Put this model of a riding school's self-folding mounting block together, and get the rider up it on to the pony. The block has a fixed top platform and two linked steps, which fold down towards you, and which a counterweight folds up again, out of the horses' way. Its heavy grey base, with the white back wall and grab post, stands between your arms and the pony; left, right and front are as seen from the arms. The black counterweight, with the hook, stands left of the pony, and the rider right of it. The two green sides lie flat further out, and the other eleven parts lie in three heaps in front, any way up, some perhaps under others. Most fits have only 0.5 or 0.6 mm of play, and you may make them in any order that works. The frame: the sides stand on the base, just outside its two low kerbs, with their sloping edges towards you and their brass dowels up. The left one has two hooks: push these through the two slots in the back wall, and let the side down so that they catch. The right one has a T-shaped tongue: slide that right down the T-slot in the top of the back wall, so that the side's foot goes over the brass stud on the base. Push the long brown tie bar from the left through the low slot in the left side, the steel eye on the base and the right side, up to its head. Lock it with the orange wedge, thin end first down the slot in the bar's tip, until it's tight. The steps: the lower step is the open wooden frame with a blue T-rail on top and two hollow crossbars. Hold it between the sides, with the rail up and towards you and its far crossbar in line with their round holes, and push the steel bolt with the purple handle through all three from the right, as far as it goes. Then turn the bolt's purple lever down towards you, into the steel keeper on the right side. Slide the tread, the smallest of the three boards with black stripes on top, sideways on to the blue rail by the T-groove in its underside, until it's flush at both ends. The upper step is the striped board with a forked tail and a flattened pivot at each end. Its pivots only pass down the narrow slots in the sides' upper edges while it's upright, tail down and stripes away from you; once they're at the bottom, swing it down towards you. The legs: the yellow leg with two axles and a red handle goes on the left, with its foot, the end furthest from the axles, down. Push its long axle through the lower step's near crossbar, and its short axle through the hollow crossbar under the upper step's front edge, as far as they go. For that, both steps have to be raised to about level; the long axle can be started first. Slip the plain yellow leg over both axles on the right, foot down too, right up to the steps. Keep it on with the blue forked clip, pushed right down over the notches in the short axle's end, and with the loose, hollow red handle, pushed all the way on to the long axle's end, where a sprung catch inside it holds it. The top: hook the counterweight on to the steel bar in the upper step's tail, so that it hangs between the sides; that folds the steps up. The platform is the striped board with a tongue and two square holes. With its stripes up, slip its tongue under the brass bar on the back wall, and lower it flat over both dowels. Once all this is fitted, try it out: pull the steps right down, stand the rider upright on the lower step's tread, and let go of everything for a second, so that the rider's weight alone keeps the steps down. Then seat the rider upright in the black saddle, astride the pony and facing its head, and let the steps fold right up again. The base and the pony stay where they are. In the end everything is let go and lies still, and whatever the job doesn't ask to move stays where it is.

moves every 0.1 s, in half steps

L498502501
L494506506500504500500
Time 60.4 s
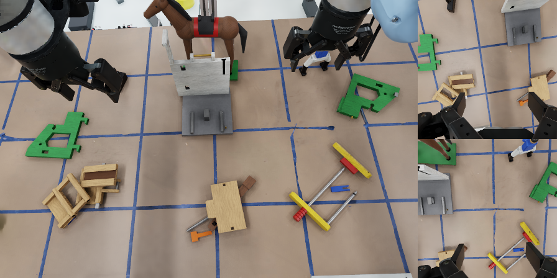C565 R554619345499600500600501500087 L444608323506600505599494488088

L487514514501510502500
L477524524501516502500
L469534534501522502500
L457544545500528504500
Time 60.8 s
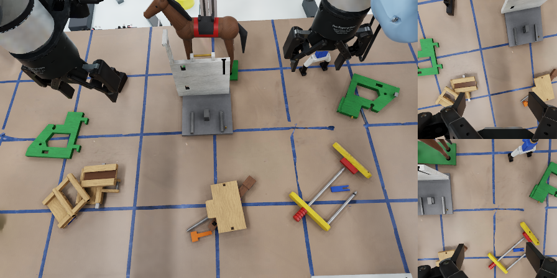C565 R554619345499600500600501500087 L442610326506600505598495483088

L447554553500536504500
L437564559500542504500
L426574565500548504500
L417582568500552504500
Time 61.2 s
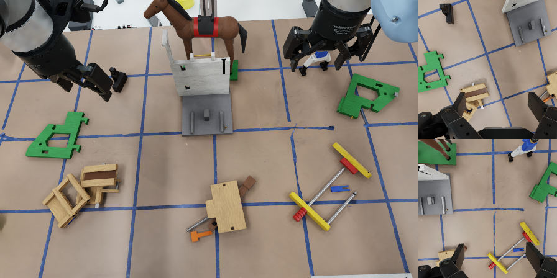C565 R554619345499600500600501500087 L435617333505600504594497467088

L409590570501556506500
L400596570501560506500
L392602568501562506500
L385608565500566504500
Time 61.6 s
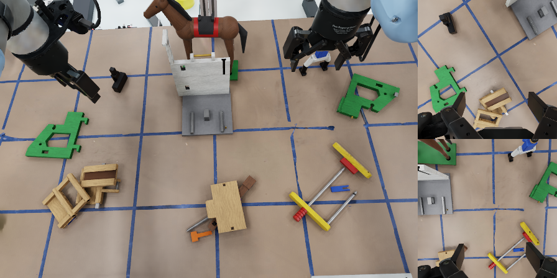C565 R554619345499600500600501500087 L423628341504600504583499445088

L380612561498568505500
L376616556498568505500
L373620549498570505500
L372620542498570505500
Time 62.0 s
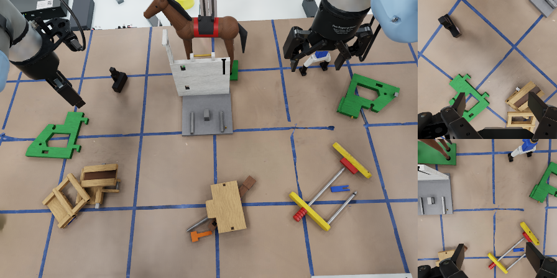C565 R554619345499600500600501500087 L409642348502600502565500424088

L371620536498570505500
L373620531498568504500
L375618522498566504500
L380614515498564504500
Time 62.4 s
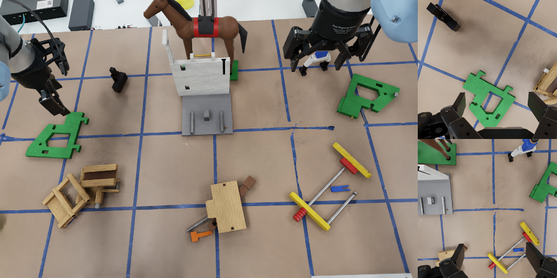C565 R554619345499600500600501500087 L394656353501600501540501409088

L386610509498562504500
L392604504497560502500
L399598500497556502500
L408590497497550502500
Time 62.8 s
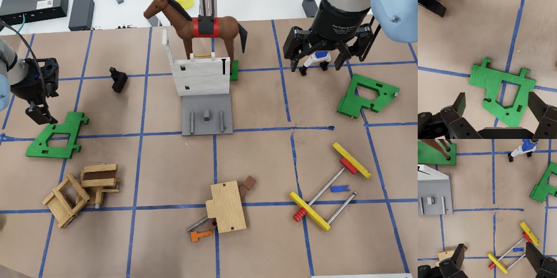C565 R554619345499600500600501500087 L381669354500600500516500401088

L418582493498546501500
L429570492498540501500
L440560492498534501500
L452548493498526501500
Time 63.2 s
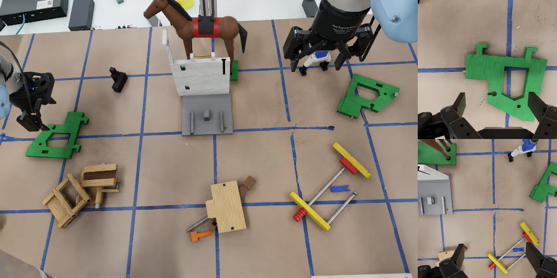C565 R554619345499600500600501500087 L372677353500600499499499400088

L465534495498518501500
L477522497500512500500
L486514496500506500500
L494508497
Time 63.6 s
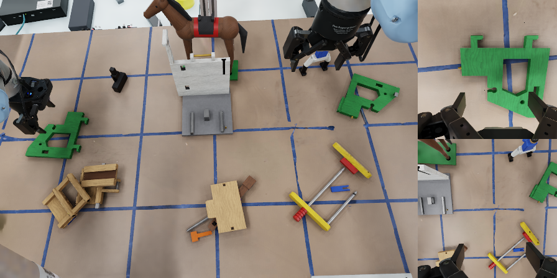C565 R554619345499600500600501500087 L369680352499600499493499400088

L496504498
hold
hold
hold
L502512499500502500460
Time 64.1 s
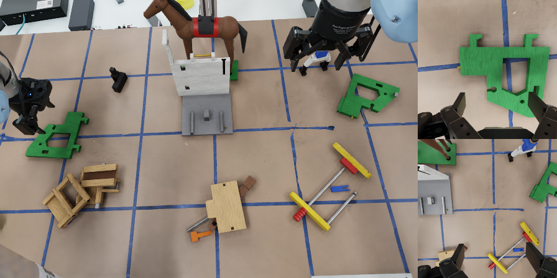C565 R554619345499600500600501500087 L368681352499600499493499400088

L502522499500502500460
L502530499502502499460
L502534499
L502530499502500499472
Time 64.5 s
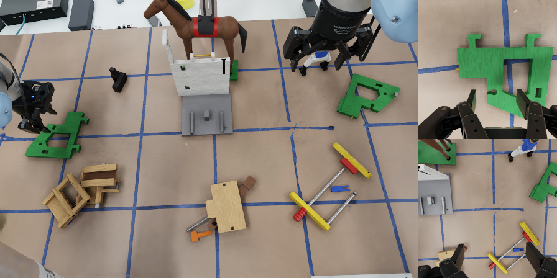C565 R554619345499600500600501500087 L369684352499600500492500400054

L502528499500500500486
L502526499
L502526499
L502524499
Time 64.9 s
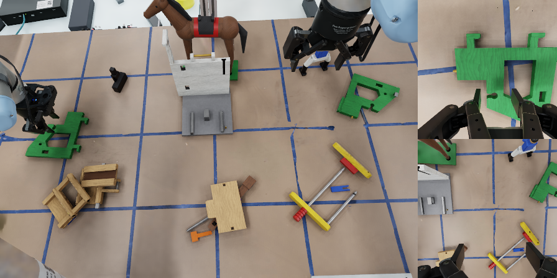C565 R554619345499600500600501500087 L369687352500600500492500400046

L502524499
L500522500
L500520500
L500518500
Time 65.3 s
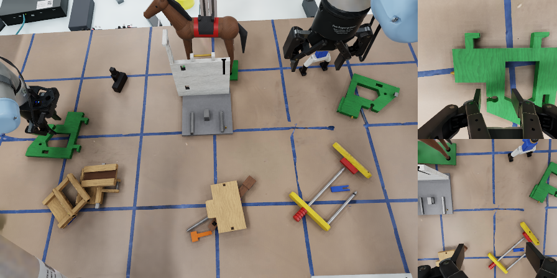C565 R554619345499600500600501500087 L369690352500600500492500400046

L500516500
L500514500
L500512500
L500510500
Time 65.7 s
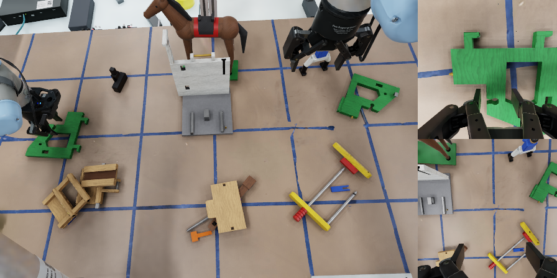C565 R554619345499600500600501500087 L369691352500600500492500400046

L502510499
L502510499
L502510499
L500508500
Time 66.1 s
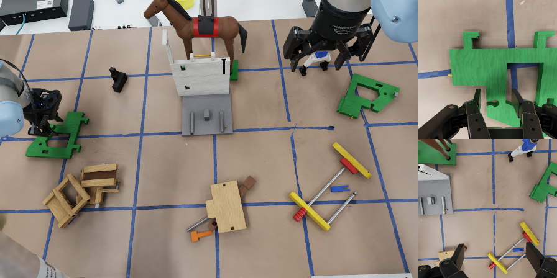C565 R554619345499600500600501500087 L369692352500600500492500400046

L500508500
L500508500
L500508500
L500510500
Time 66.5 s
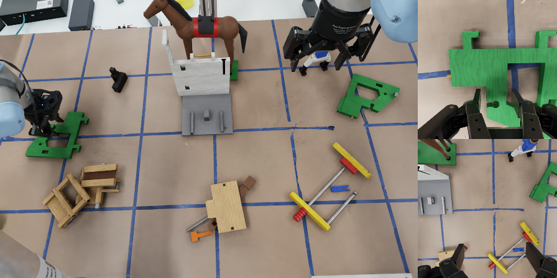C565 R554619345499600500600501500087 L369693352500600500492500400046

L500510500
L500508500
L502506499
L502504499
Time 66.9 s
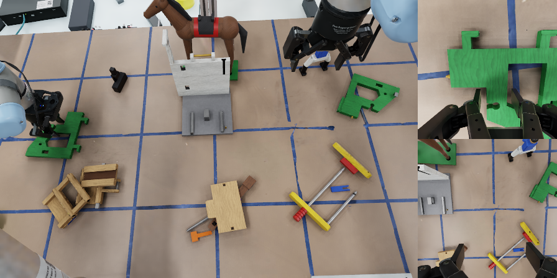C565 R554619345499600500600501500087 L369694352500600500492500400046

hold
hold
hold
L500500500500500500460
L500500500502500499460
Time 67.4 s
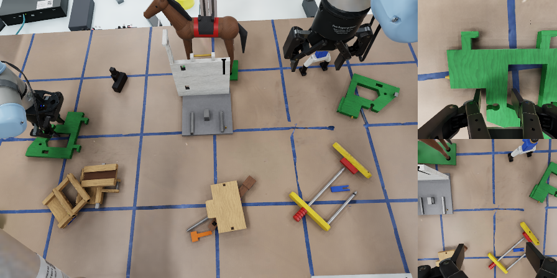C565 R554619345499600500600501500087 L369694352499600500492499400046

L500500500502500499460
hold
L498500501500500500466
L498500501500500500470
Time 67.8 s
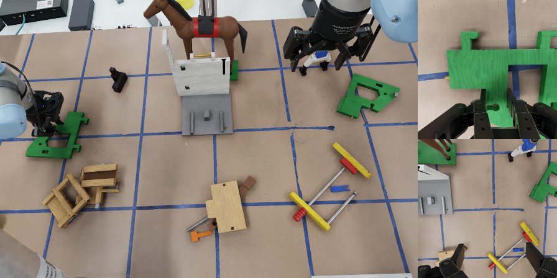C565 R554619345499600500600501500087 L369695352500600500492500400031

L498500501500500500470
L498500501500500500470
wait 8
L498488501
L498476501
L498464501
L498452501
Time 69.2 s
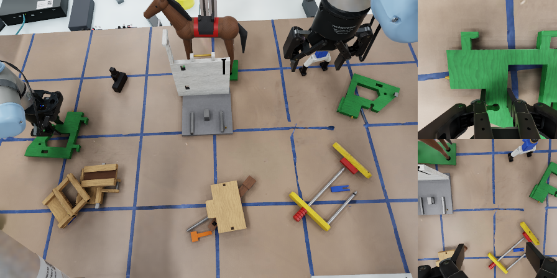C565 R554619345499600500600501500087 L369693352500600499492499400031

L499456503
L498454501
L499454503
L497450502
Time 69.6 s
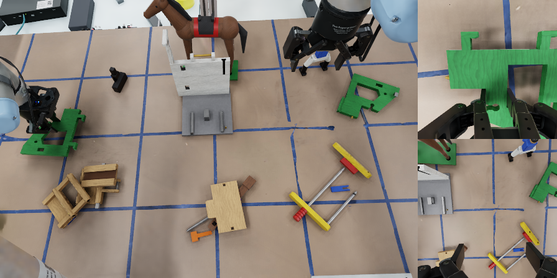C565 R554619345499600500600501500087 L369688352500600499492499400031

L498448504
L498446504
L498446504
L498454501
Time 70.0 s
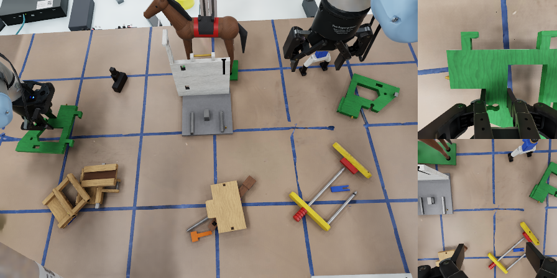C565 R554619345499600500600501500087 L369683352500600499492499400031

L498454501
L498452501
L498450501
L497460502
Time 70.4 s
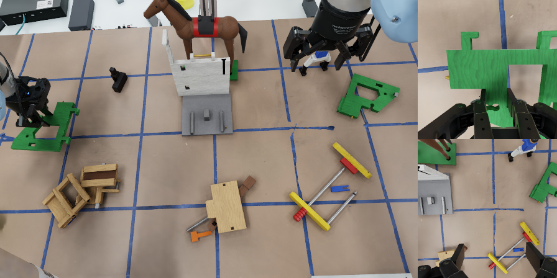C565 R554619345499600500600501500087 L369678352500600499492499400031

L497470502
L497480502
L497488502
L497490502
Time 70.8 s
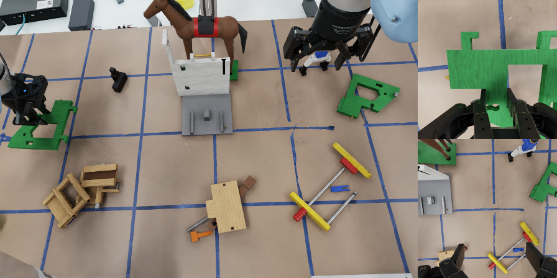C565 R554619345499600500600501500087 L369675352500600500492500400031

L498494501
L499496503
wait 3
L505498502
L524500502500500504490
L553500504499498510490
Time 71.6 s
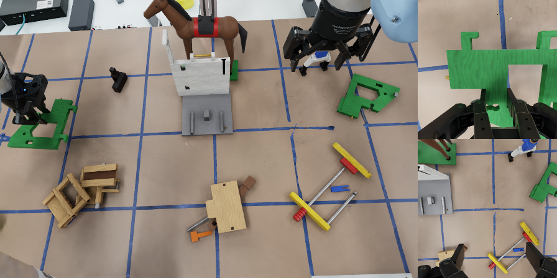C565 R554619345499600500600501500087 L370675352499600500492500400031

L586500506498498517490
L625500505498496524490
L660498502501496530490
L693494496505494536490
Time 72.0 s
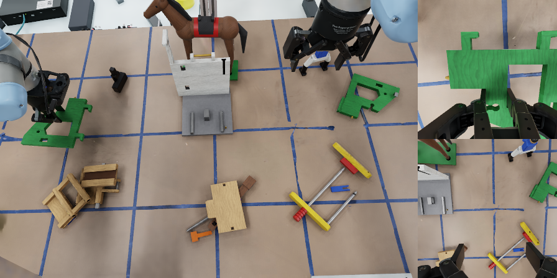C565 R554619345499600500600501500087 L383675353490600499493498400031

L720490486512494541490
L741484476521494545490
L759476462529494548490
L702478464525496536490
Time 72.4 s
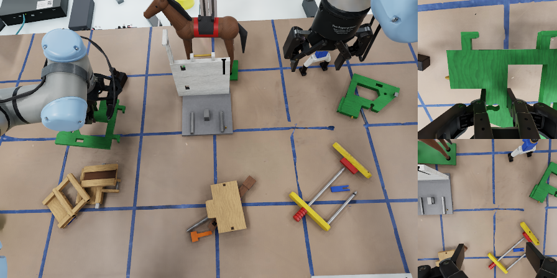C565 R554619345499600500600501500087 L411673351472596505496504400031

L709472451533496534490
L717464437541496532490
L738454416553496530490
L692460428545496523490
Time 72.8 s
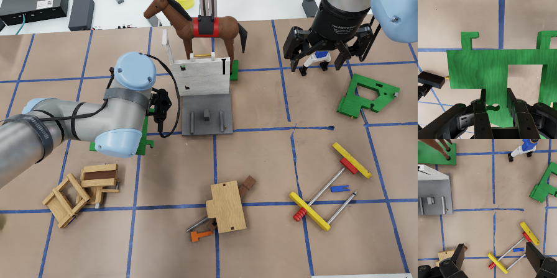C565 R554619345499600500600501500087 L437669345459589519496519402031

L698452411552498519490
L699446397558498513490
L710436376567500508490
L665448398555502503490
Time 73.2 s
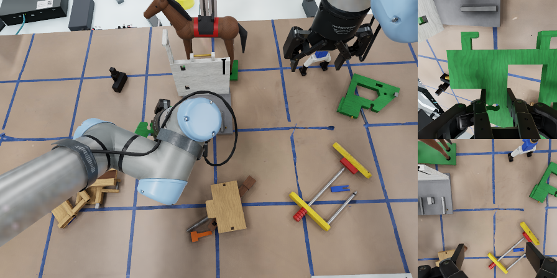C565 R554619345499600500600501500087 L461663333453580538495540409031

L663442385559504499490
L654440374561504493490
L656434361564506487490
L649432354564508482490
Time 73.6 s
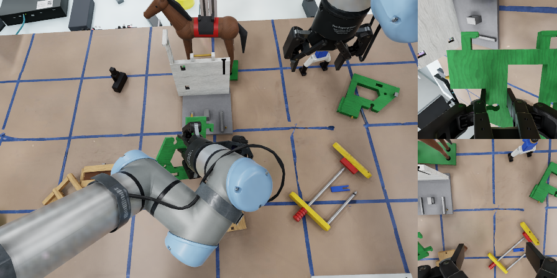C565 R554619345499600500600501500087 L480655319455568557494562422031

L632434356559508478490
L610442369552508478490
L585452390542508481490
L559464418531506485490
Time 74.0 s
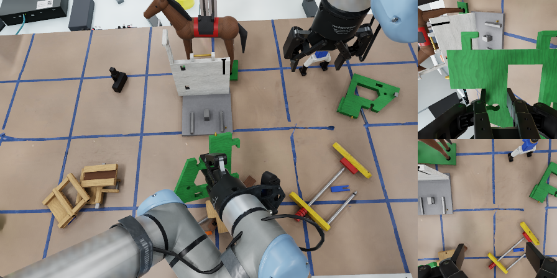C565 R554619345499600500600501500087 L495648303462557573498578437031

L537476447519504489490
L519486469510502494490
L509494483505502497490
L502498492
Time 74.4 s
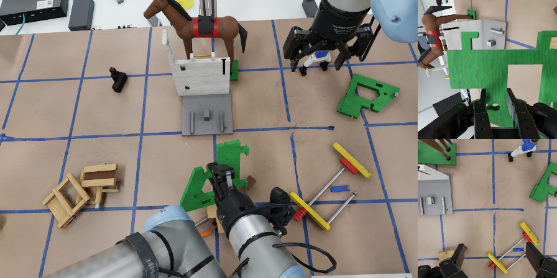C565 R554619345499600500600501500087 L498646298465554577499582442031

L500500496
hold
hold
hold
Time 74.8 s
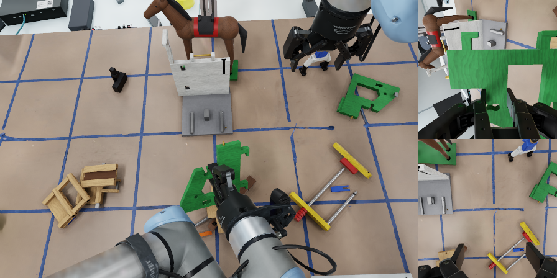C565 R554619345499600500600501500087 L498646298465554577499582443031

R497500499
R486500496497506499500
R469500494493512499500
R448502490490518499500
R428502483486526499500
R408502476482534496500
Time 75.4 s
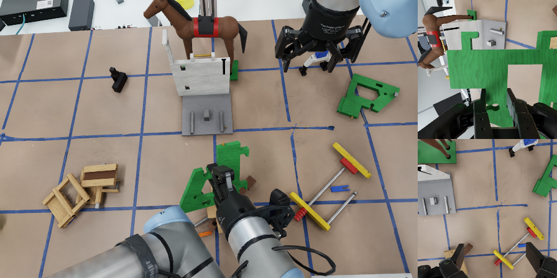C565 R549619344500600496600500493087 L498646298465554577499582443031

R391502470480540493500
R376502460476546490500
R364502450474550487500
R357500443474554483500
